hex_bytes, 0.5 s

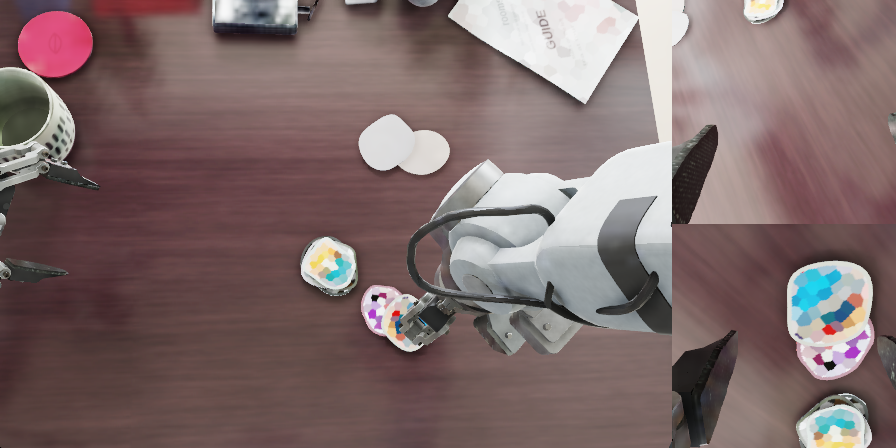R 166 805 115, -5 100 0, -68 -4 -73, 71. L -189 714 170, 68 74 1, -35 34 -87, 83. Camera 872, 8 97 24, 100 -8 0

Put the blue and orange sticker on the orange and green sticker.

80A8928C484C8517FD4AB81E7F177E83683B7EE2A7
